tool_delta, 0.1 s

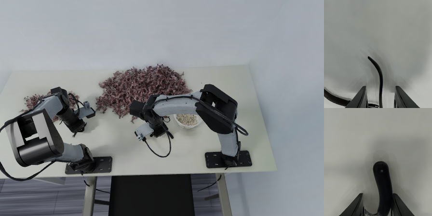R -30 823 320, 4 100 -1, -54 3 84, 29. L -408 820 342, 0 100 -1, 70 -1 -72, 29. Camera 837, -1 88 48, 100 1 0

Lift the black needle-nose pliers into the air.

R505507503497502501489 L500500500500500500501
